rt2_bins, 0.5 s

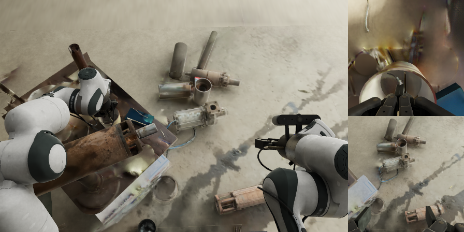R 348 -364 390, 47 1 -88, -2 -100 -2, 89. L 631 286 62, 1 0 -100, 57 -82 0, 2. Camera 71 -13 1158, 44 -3 -90, -3 -100 1

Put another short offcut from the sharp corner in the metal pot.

0 128 128 128 128 128 128 2 127 127 124 128 129 128 255
